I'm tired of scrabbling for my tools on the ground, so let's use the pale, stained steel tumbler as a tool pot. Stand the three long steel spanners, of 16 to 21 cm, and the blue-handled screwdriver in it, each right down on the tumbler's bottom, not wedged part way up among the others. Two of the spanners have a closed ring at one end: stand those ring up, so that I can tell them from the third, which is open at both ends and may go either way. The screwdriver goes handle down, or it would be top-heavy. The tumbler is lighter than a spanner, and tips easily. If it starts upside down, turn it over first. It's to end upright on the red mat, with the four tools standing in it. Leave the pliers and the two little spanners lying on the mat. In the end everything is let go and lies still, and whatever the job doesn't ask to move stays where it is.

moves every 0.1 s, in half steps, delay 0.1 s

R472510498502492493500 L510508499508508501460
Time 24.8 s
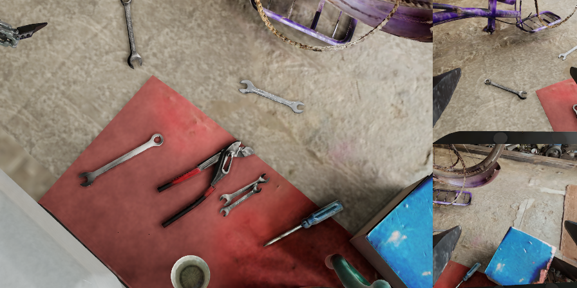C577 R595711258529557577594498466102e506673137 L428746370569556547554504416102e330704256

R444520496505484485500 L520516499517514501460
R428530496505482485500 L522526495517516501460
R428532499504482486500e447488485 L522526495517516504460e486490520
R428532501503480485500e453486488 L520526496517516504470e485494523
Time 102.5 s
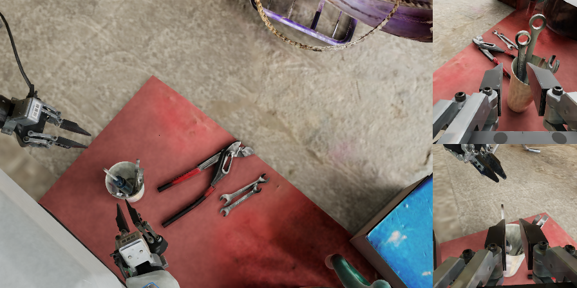C577 R461781287463540584589490544015e526700158 L444788316587544478483485403024e325682332

hold
hold
hold
hold
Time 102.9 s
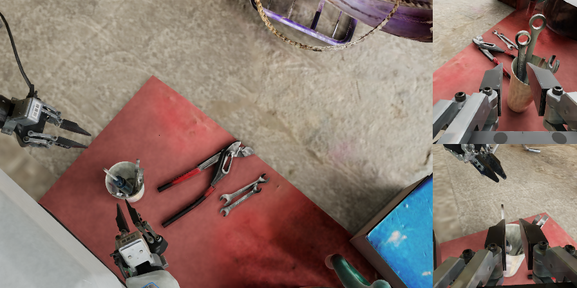C577 R461781287463540584589490544015e526700158 L444788316587544478483485403024e325682332

hold
hold
hold
hold
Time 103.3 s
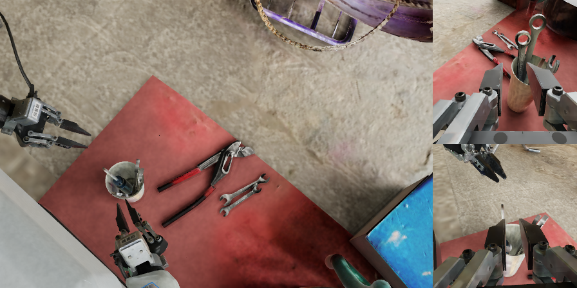C577 R461781287463540584589490544015e526700158 L444788316587544478483485403024e325682332

done
